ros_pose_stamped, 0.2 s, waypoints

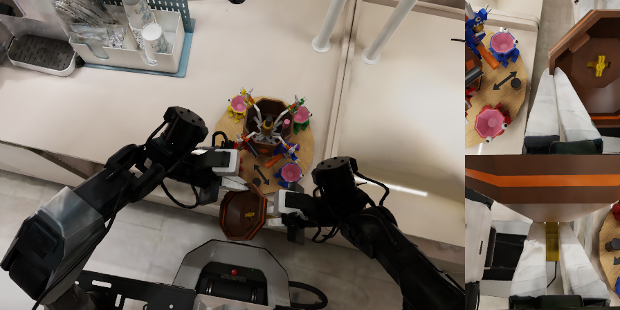R 254 -16 185, -15 80 -58, 99 10 -12, 10. L 309 30 223, 0 -81 -58, -99 -6 9, 4. Camera 164 24 935, 27 5 -96, 17 -99 0
right_pose: {position: {x: 0.2537, y: -0.0164, z: 0.1848}, orientation: {x: -0.617, y: -0.638, z: -0.267, w: 0.375}}
right_gripper: {position: 0.0099}
left_pose: {position: {x: 0.3085, y: 0.0304, z: 0.2231}, orientation: {x: 0.663, y: -0.594, z: 0.303, w: 0.341}}
left_gripper: {position: 0.0039}

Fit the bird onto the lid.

right_pose: {position: {x: 0.2542, y: -0.0169, z: 0.1850}, orientation: {x: -0.620, y: -0.636, z: -0.268, w: 0.374}}
right_gripper: {position: 0.0221}
left_pose: {position: {x: 0.3095, y: 0.0303, z: 0.2231}, orientation: {x: 0.663, y: -0.593, z: 0.303, w: 0.342}}
left_gripper: {position: 0.0000}
